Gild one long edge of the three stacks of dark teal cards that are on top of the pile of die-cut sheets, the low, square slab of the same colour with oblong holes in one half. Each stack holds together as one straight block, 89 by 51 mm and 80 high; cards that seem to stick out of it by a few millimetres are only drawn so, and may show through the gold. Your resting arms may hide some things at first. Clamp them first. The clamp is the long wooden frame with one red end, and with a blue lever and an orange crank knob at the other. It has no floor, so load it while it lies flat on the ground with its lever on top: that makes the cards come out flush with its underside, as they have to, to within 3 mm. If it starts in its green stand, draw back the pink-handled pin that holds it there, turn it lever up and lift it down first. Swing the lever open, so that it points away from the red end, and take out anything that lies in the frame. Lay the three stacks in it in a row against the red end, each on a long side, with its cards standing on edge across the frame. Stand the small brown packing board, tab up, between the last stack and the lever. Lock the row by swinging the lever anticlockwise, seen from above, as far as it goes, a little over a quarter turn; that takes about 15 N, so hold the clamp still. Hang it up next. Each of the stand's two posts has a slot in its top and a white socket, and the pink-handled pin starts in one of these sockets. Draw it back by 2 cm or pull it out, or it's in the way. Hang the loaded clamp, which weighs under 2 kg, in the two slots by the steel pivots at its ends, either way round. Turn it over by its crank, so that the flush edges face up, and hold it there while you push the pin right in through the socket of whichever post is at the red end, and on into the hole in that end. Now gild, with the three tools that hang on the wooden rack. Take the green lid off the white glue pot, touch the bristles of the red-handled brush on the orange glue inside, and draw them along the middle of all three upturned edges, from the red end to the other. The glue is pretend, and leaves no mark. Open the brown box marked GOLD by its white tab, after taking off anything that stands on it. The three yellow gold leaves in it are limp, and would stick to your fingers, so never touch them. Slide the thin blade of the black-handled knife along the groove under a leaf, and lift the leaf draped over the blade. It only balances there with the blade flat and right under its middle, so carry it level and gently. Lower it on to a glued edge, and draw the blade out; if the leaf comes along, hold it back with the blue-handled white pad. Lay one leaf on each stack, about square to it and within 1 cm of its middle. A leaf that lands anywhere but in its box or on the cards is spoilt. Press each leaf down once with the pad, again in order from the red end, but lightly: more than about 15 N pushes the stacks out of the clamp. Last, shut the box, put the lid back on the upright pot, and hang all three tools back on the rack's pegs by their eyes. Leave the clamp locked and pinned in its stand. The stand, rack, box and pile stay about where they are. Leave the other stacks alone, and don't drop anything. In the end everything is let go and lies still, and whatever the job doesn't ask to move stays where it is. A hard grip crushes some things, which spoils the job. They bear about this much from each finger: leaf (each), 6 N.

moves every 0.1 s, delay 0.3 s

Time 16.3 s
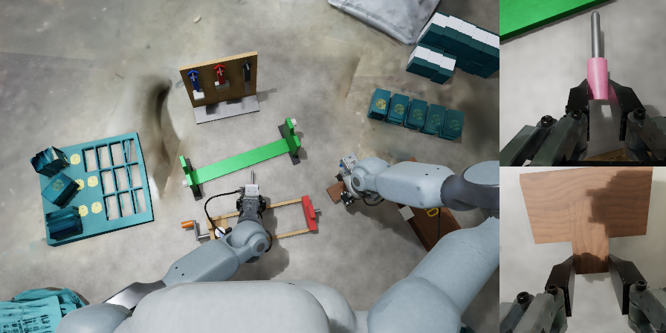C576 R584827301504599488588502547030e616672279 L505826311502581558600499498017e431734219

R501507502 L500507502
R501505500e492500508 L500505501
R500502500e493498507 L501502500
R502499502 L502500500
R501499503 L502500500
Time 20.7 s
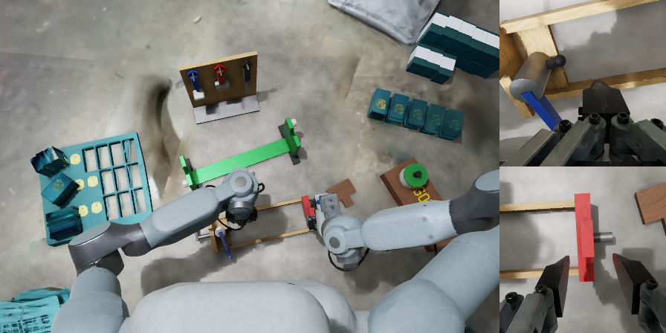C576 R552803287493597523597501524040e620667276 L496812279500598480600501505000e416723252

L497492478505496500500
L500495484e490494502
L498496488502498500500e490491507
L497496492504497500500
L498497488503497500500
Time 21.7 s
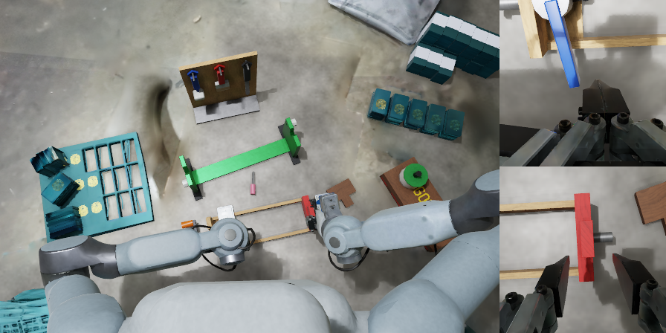C576 R552803287493597523597501524040e620667276 L492807262501600494598500521000e402718247

L499499494e498496506
L499500496e499496508
hold
hold
hold
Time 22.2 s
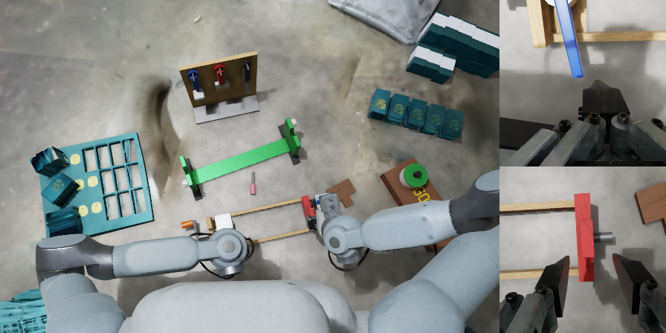C576 R552803287493597523597501524040e620667276 L491806259502600498597499523000e400717248

hold
R499510502 L499508500
R498518504 L499514500
R500519504 L497516499
R501511502 L499510499e503498509
R501509501 L500508499e503497512
R499509501 L500508502
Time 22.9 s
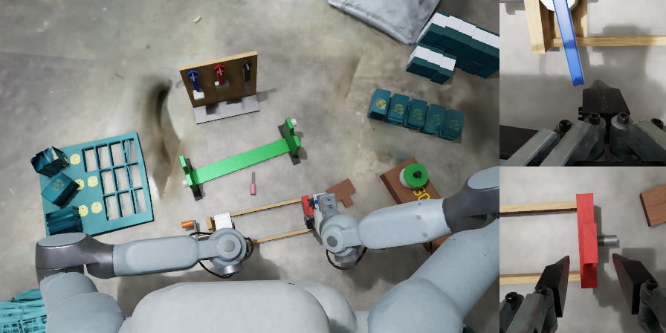C576 R552807288493597523597501524040e618670278 L491809260502600498597499523000e400716249

R500510502 L499508500
R500508502 L500507500
R501508501 L500507500e503499508
R500507501 L500507499e503498509
R500508501 L499506501
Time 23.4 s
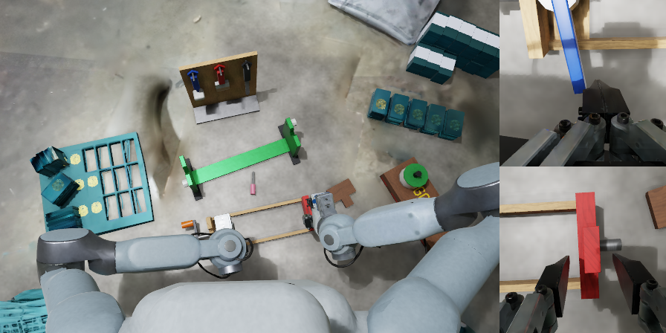C576 R551812289493597523597501524040e615673279 L490813260502600498597499523000e401715252

R500506501 L500504500
R500503500499500500460 L501502500
R500500500499500500460
R501499500500500500471
R500499501500500500487
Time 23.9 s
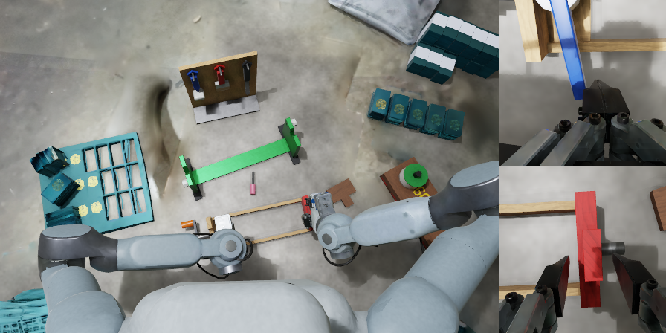C576 R551816290493597523597501524034e614675280 L490816259501600498597499523000e401715254

R500499501500500500487
R500499501500500500487
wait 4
L494500497499500501500
L488500494
L484500493
L485500493
L484500494
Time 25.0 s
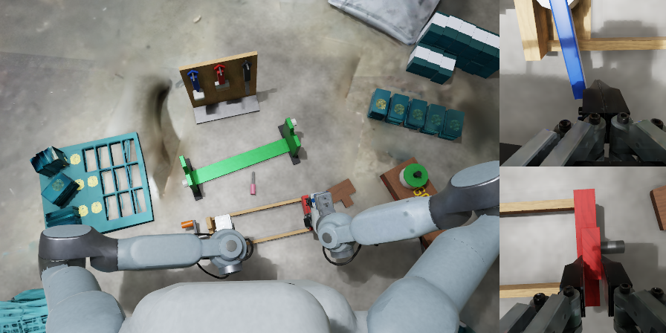C576 R551815290493597522597501524014e614675280 L489816259501600497597500523000e401715254

L484500495
L483500496e486488500
L483499497e486488501
L482499501
L483499502
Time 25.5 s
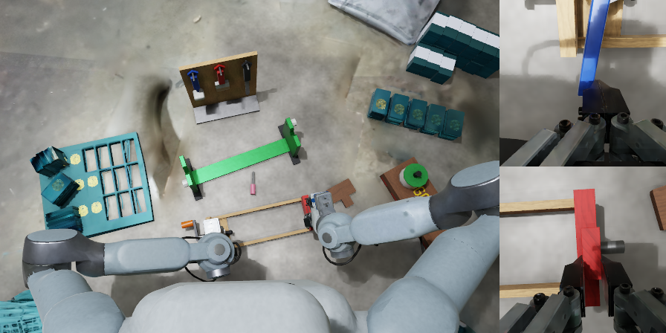C576 R551815290493597522597501524014e614675280 L482816256501600497597500523000e395711251

L481499504
L479499506
L477500510
L477499514
L477499520
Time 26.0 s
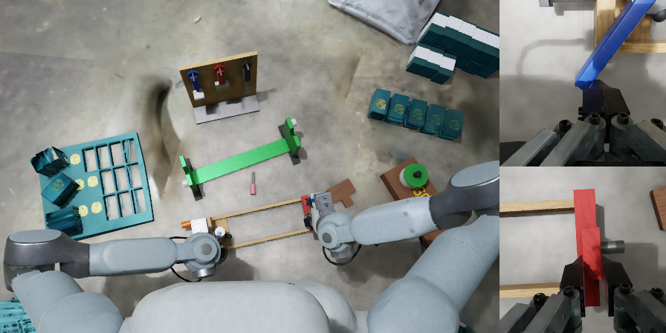C576 R551815290493597522597501524014e614675280 L473816257501600497597500522000e388706251

L479499523
L482500526
L484500527
L490499519
L495499510
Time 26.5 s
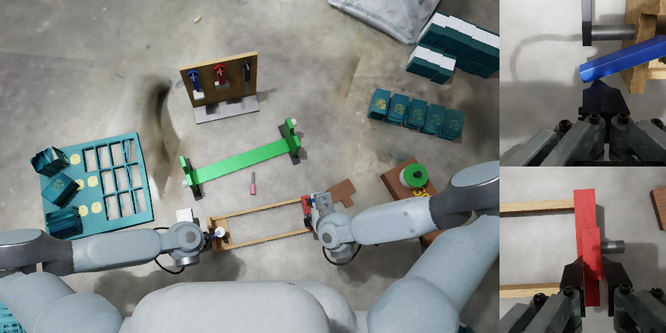C576 R551815290493597522597501524014e614675280 L464816263501600496598500522000e383700250

L498499503
L498499503
L498499503
L500492499
L501486495
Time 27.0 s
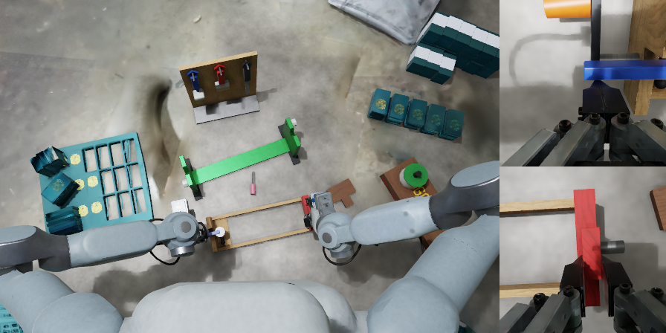C576 R551815290493597522597501524014e614675280 L461816269501600497597500522000e381698251

L503476495e493494492
L503470497e491492492
L504480499
L504493499
L501499498
hold
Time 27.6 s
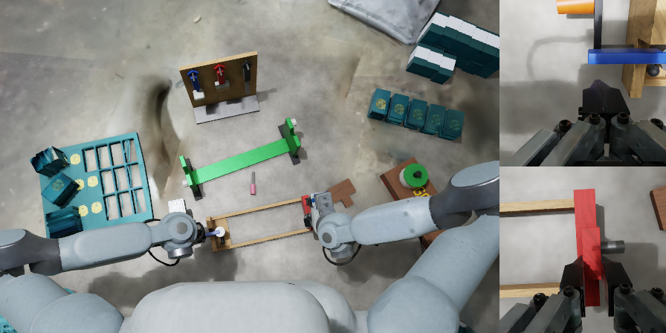C576 R551815290493597522597501524014e614675280 L461807268500600497597500523000e379695249

hold
L497500502501508500540
L494501505503516501540
L493502507504519501540
L495503505503519501540
L494503505503519502540
L494503506503519502540
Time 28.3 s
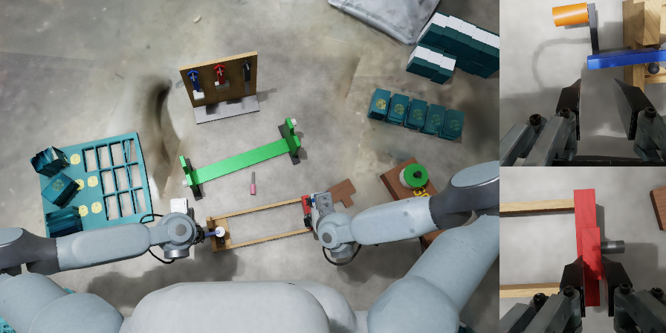C576 R551815290493597522597501524014e614675280 L460806270500600501600500508034e378694250

L493503505503519501533
L492503506503518501520
L492503505503518502509
L493503506503519502500
L490502505503519501500
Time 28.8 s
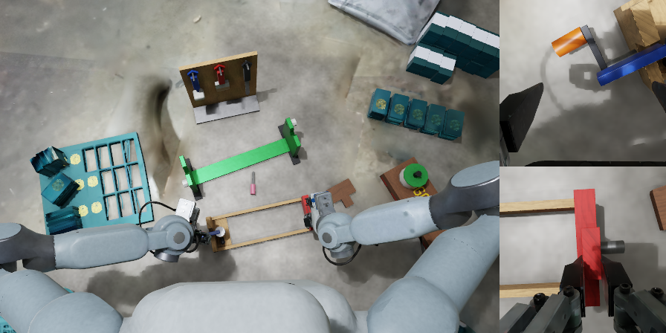C576 R551815290493597522597501524014e614675280 L457807273499600508596503473095e377691252

L487502506503519501500
L483501505503518501500
L482500506503518500500e491475507
L475499506503518499500e488467504
L470498508503519498500
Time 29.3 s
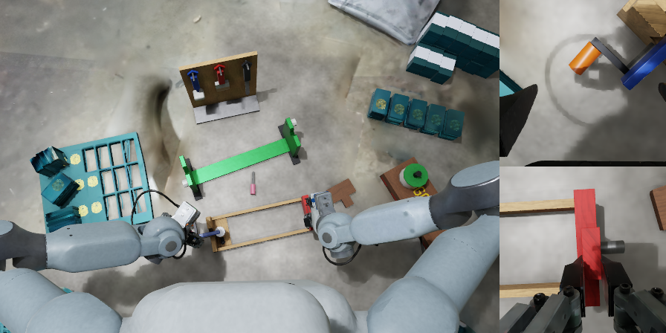C576 R551815290493597522597501524014e614675280 L453808277501599515581508442100e375685253

L464497506502516498500
L463496506502513497500
R500500500500500500527 L462495507501512498500
R500500500500500500527 L461495507500512500500
R501501500500500500522 L463495509500512502500
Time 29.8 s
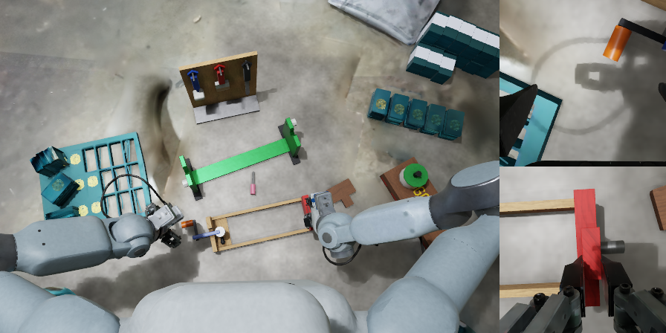C576 R551815290493597522597501524014e614675280 L441806281512598518558508419100e368670251

R501501500500500500507 L463495509500512503500
L464495509499513504500
L463495509498513506500
R500486497500500500511 L469495509499511506500
R499471494500501500511 L474496507499509505500
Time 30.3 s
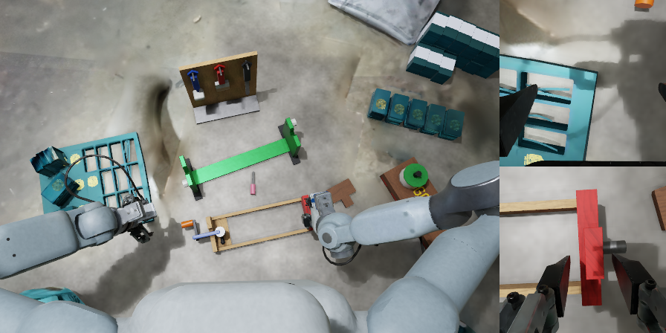C576 R551815290493597522597502525039e614674280 L423804284515598515536509407100e363659243

R495463493500501501508 L477497504498508505500
R495477495 L485498503499504503500
R485484503499501500500 L481497505499507504500
R476484508499502499500 L471496505498512507500
R463487515500502501500 L464495510498513509500
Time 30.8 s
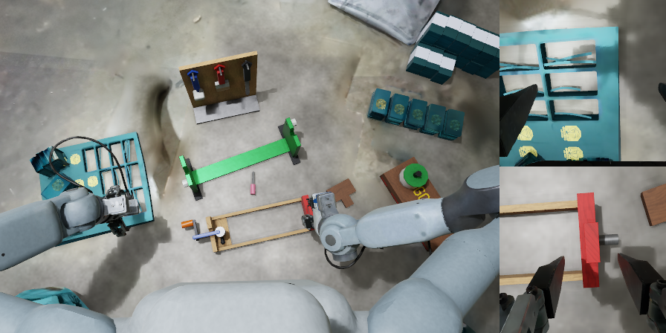C576 R551806288493597523597502523049e617670278 L409801288508599511518509402100e362655242

R465495515500503501500 L464495508497514509500
R467502516500503501500e479517513 L465495509498514509500
R468505514499503500500e478519511 L465494509499513509500
R468508514499504500500 L466494508499513509500
R467508515500503500500 L466494508499512508500
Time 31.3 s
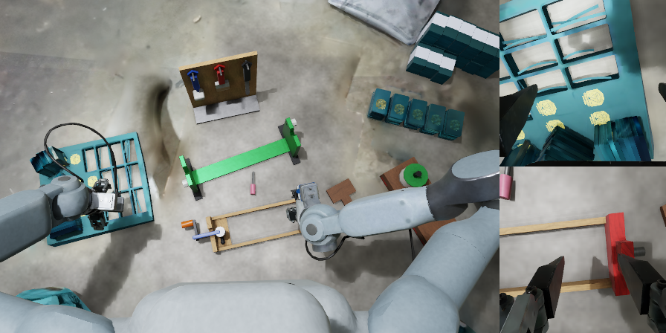C576 R538801293494598521598502519049e611672284 L393799292496600507494507400100e362653243

R470510514500503500500 L465495508499512508500
R470512514499504500500 L464495508499512508500
R472515514499504500500 L465494507500512508500
R471516514500503500500 L464494507500511507500e498500489
R476517511500503500500 L468495505500510506500e498501488
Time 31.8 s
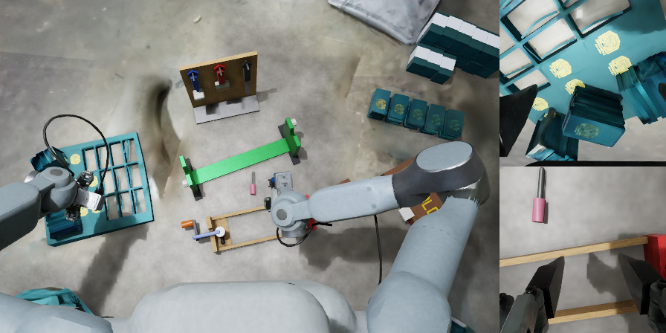C576 R522805300496598520599502513049e598680291 L376796297483598509470504405100e362651243

R480515509 L472496506501508505500
R485513508499502500500 L479497504501506504500
R491507504 L487498502501503502500
R494507504 L490499501500503502500
R493508502500501500500 L489499501500504502500
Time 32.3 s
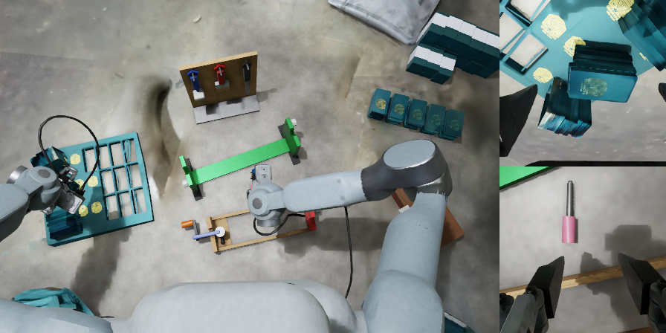C576 R510812306496598519600502508049e586688294 L360793302474595515452501412100e362650239

R492508502 L489499501500504502500
R494506502 L490499500
R495506502500501500500 L492499501500502501500
R494506501 L492499501501503501500
R494505501 L492500500501502501500
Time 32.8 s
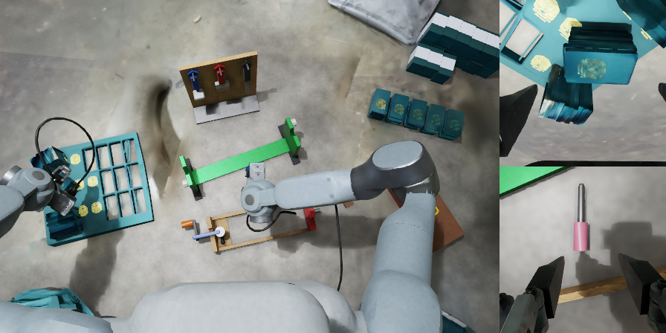C576 R507816308497598519600502507049e582691294 L355792304472594518447500415100e361650238

R495505502499501500500e497508496 L491500499500502502500
R497503501e499507496 L495500500
R498501500 L498500498
L500501498
L500501498
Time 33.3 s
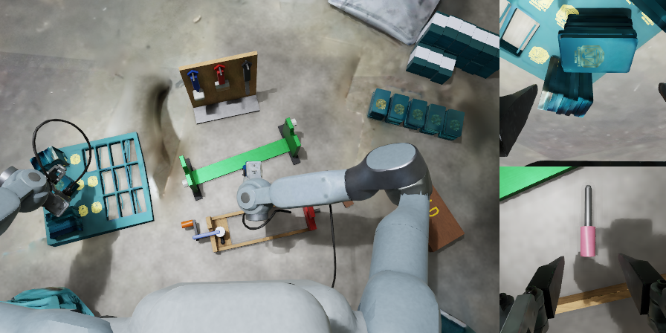C576 R505818309497598519600502505049e579693293 L351792305471593520443500418100e361650237

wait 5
R500509501500501500500 L499511500501501501500
R500516503500502500500 L497520501
R501517503 L495522498500501502500
R501510503500502499500 L494512499
R500508502 L497510499501500502500
R499508501 L497510501
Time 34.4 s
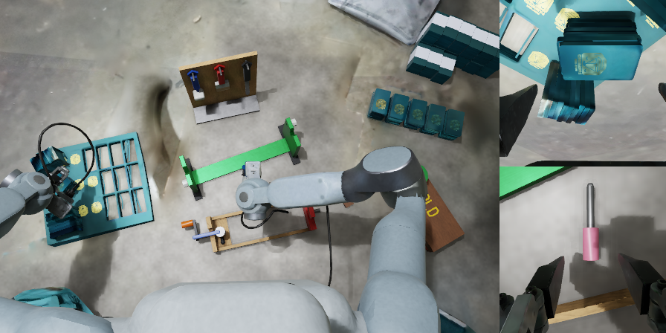C576 R504822309497598518600502504049e578696292 L351797305470593522442501419100e362651240

R500508501500502500500e501509493 L498511499500501501500
R501507501e502509493 L496509500501501502500
R501507500 L496508500
R501506502 L498508500
R500506502 L497507501
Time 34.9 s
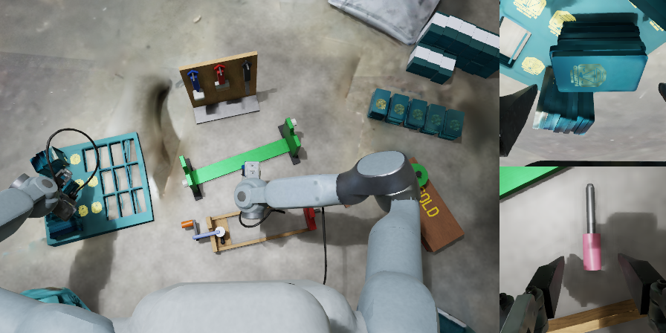C576 R504826310499598518600501502049e576699291 L350802305468592524441500419100e363654246

R499505501500501500500 L497506501501500501500
R500503501500501500460 L497503501
R500501500500501500460
R500500500500501500460 L499499502
R500500500500500501479 L499499502
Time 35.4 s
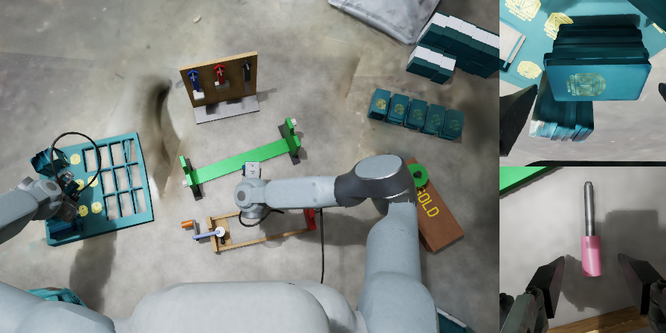C576 R504829311499598518600501500045e575701289 L349806305467591525441500420100e364656248

R500500500500500501484 L500499502
R501500500500500500484
R501500500500500500484
hold
hold
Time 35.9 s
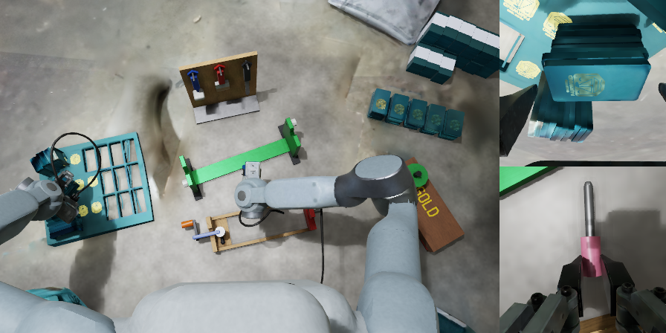C576 R504829311498598518600502500016e576701289 L349806305467591525441500419100e364656248

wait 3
R502485501
R503470502500498500490
R502462505
R498474503
R505477506501495501490
R514473509501492500490
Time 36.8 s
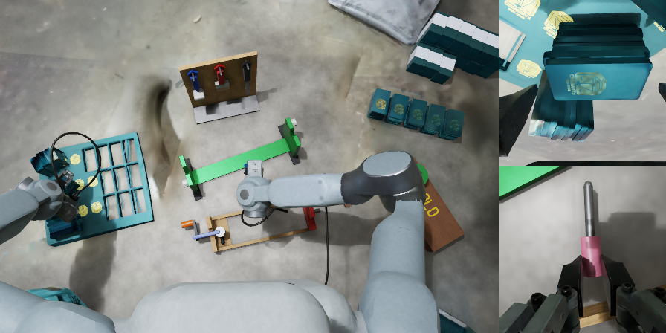C576 R506822311499598518600501501016e579697291 L349806305467591525441500419100e364656248

R520469514501491500490
R511478509500494501490e520485499
R512479509500494501490e520485498
R514474509500492501490
R518469514501491500490
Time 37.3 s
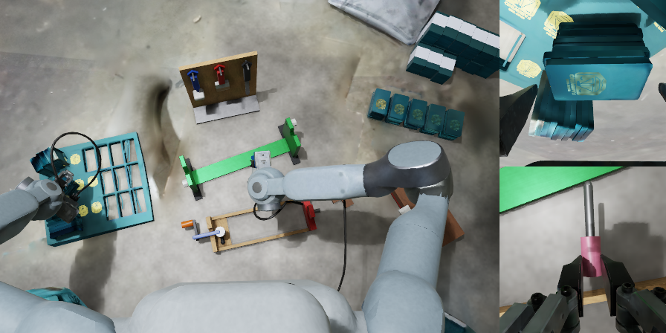C576 R512810314496598518599501511016e589687293 L349806305467591525441500419100e364656248

R511478510501494500490
R512480510501493501490
R517476510501490501490
R519475514501491500490
R517476514501490500490
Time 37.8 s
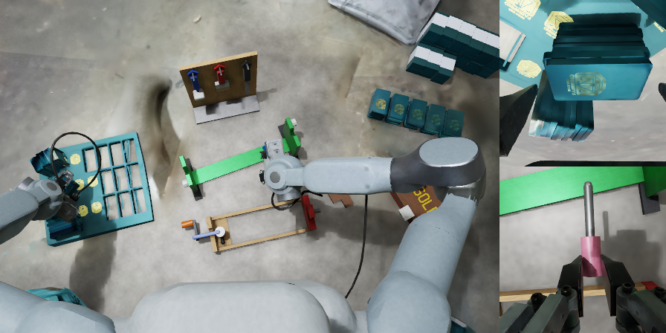C576 R519799318493598517597502524016e599677292 L349806305467591525441500419100e364656248

R519476516501488500490
R523477519501486500490
R522479522501484501490
R523485523501483501490
R525490526501482500490e504469500
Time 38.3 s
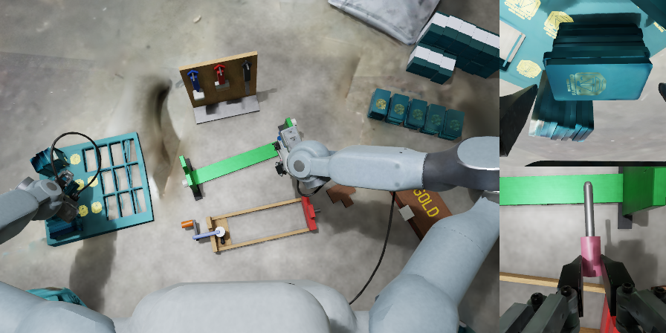C576 R529787324489598516590503544016e609665288 L349806305467591525441500419100e364656248

R524495525501482499490e497468506
R525497528502482499490
R523499526501482500490
R523499526501482499490e487476511
R522497527501482499490e482474514
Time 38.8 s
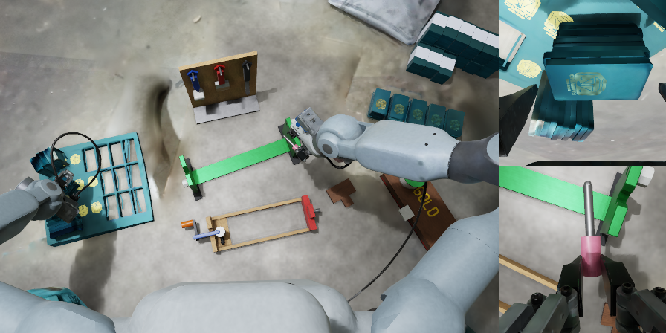C576 R538782334482598512570504571016e613651287 L349806305467591525441500419100e364656248

R524496528502482499490
R525497528502482499490
R523497526501482500490
R520498527501482500490
R520501528502482499490
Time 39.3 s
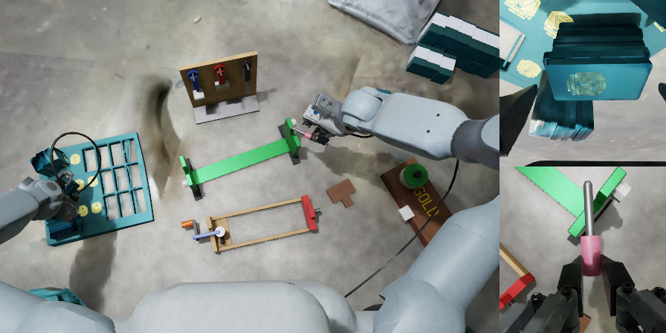C576 R548781344478597505541504591016e608643291 L349806305467591525441500419100e364656248

R515507527502482500490
R513513525501482500490
R510519524501482499490
R507522525501482499490
R503524522501484500490 L500506500501500502500
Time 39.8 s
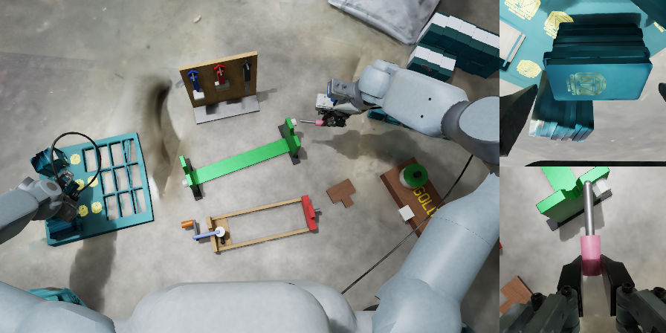C576 R556782355476597498506503600016e600644297 L349806305467591525441500419100e365656249

R502523519501487500490 L499511500502500504500
R501520515501490500490 L500513498502501503500
R501511510501495500490 L499507497
R501509508501496500490 L498507498500500502500
R498509508501495500490 L498509500501500503500
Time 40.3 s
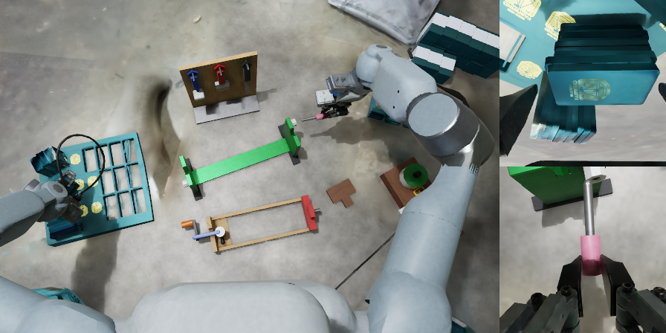C576 R557793363477597492476502597016e587658303 L349808306464589527441501420100e366658251

R496510507500496500490 L499510499
R498508506500496500490 L498509498501500501500
R499507506501497500490 L498507500501500502500
R499507505501497500490 L499506499
R498507504500497500490 L499506499501500501500
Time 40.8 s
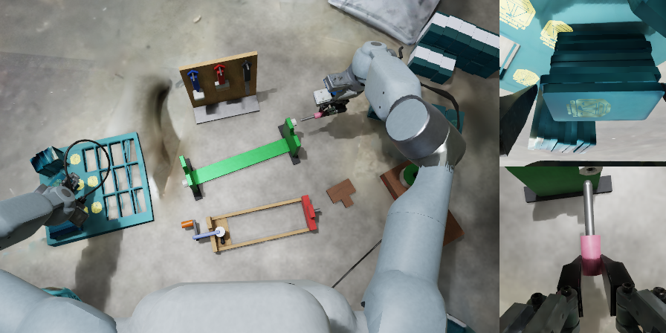C576 R557797366477597490468502595016e580667304 L349812305462588529440500420100e367662254

R498507505500497500490 L497506499
R498504504 L499505499501500501460
R500502503 L499501500500500501460
L500501500500500500460
L500500500500500500460
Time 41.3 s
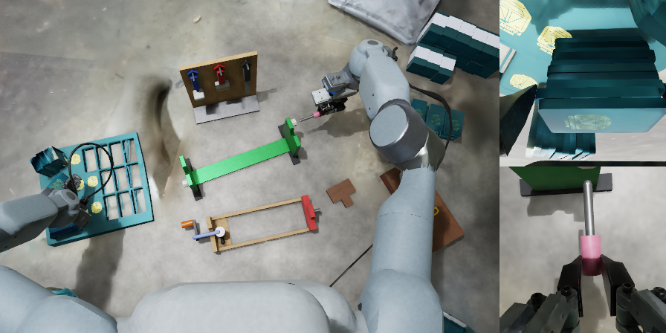C576 R556800368478597489462502593016e575674304 L349815305460586530441500420096e369664256

R497500500 L500500500500500500460
R497500500 L500501500500500500460
hold
hold
hold
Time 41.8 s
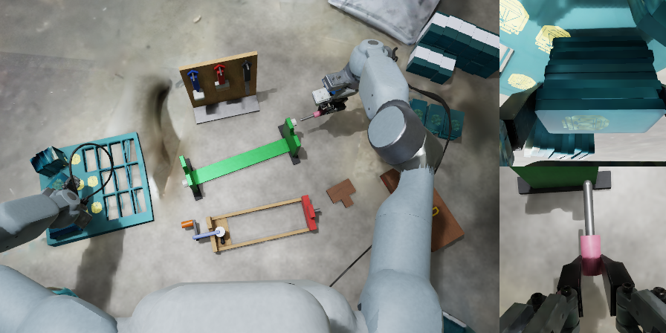C576 R557801369478597489462502593016e575674304 L349815305459586530441500419089e369665256

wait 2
R498500499
R496500498
R495500497
R496500497
R497500497
R497499497
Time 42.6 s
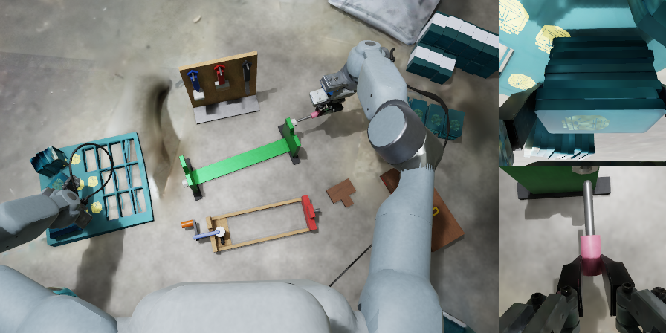C576 R554801368478597489462502593016e575674304 L349815305459586530441500419089e369665256

R497499498
R496499498
R494499497
R492499496
R490500496
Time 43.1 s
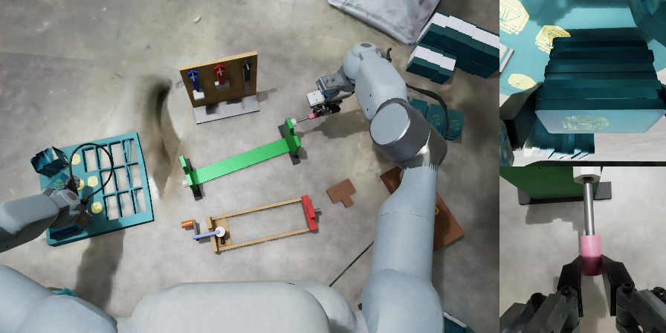C576 R553801367478597490463502593016e576672305 L349815305459586530441500419089e369665256

R500500500500500500490
hold
hold
hold
hold
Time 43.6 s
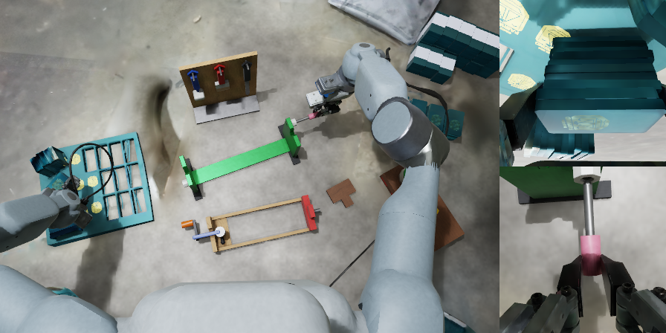C576 R553801367479597490463502593016e576670305 L349815305459586530441500419089e369665256

R500501499
R501502498499499501490
R501502498
R501502500
R498500500
R496499499
R494499498
R493499498
R491499497
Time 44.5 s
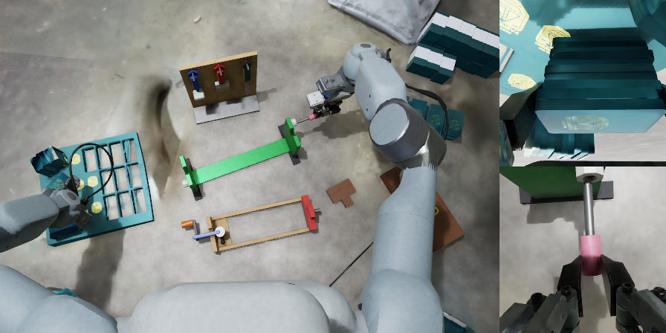C576 R553802367479597489463502593016e575672305 L349815305459586530441500419089e369665256

R489500497
R500500500500500500490
hold
hold
hold
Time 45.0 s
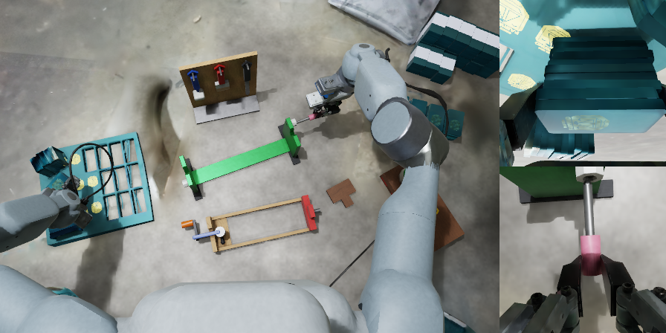C576 R553801367480597490463502593016e576671305 L349815305459586530441500419089e369665256

hold
R500499501499500503490
R500498502498499506490
R500499503499500504490
R500500503
R501499502
R502499502
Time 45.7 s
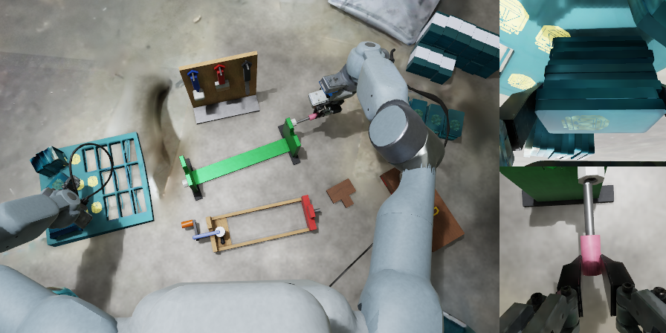C576 R553801367475596488462502592016e575674304 L349815305459586530441500419089e369665256

R502500502
R502500502
hold
hold
hold
R499500499
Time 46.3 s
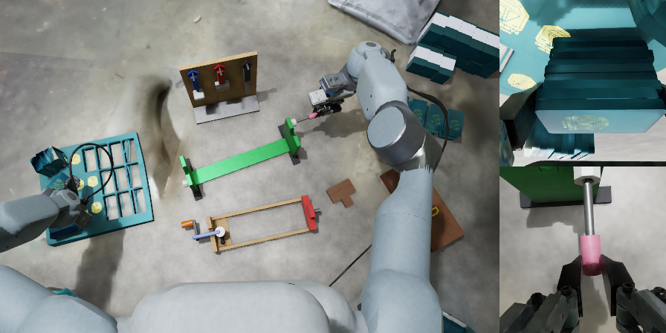C576 R553801367474596488462502593017e575675304 L349815305459586530441500419089e369665256

R497500498
R495499498
R495499498
R495500498
R494500497
R494500497
R494500497
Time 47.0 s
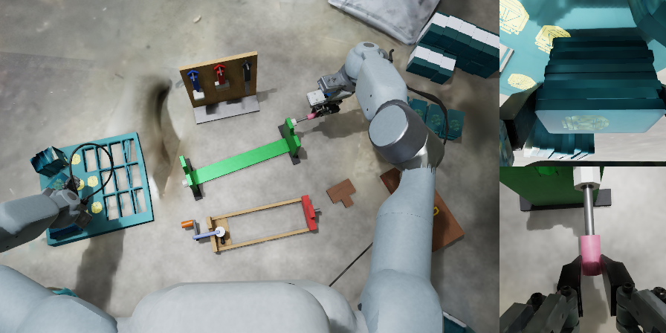C576 R551801367475596488463502593017e575673304 L349815305459586530441500419089e369665256

R496500498
R496500498
R498500499
hold
hold
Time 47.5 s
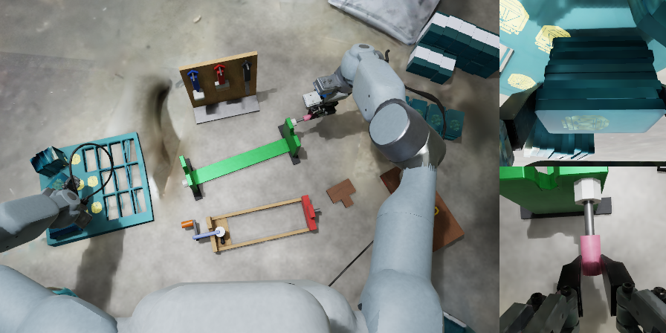C576 R548801366474596488463502593017e575672305 L349815305459586530441500419089e369665256

hold
L500485500
L500470500
L499462501
L501474501
L506474500
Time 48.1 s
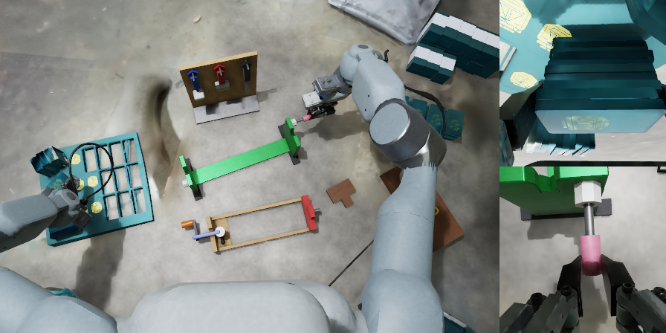C576 R548801365474596488463502593017e575672305 L349812305459586530440499420089e368662254

L508468496
L509464496
L508477499
L517484495500499498490e496497478
L525485488499499497490e497498477
